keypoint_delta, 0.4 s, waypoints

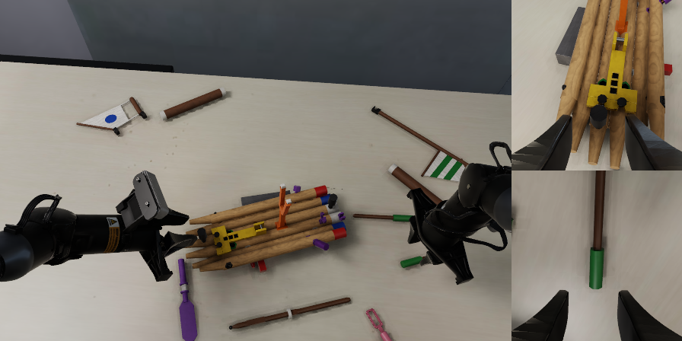R 294 665 274, -3 100 0, 26 1 -96, 34. L -124 630 295, 70 64 32, 42 -1 -91, 37. Camera 734, 0 83 55, 100 0 0

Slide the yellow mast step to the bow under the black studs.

R500500500499500504501500496 L522543511503500496499499504
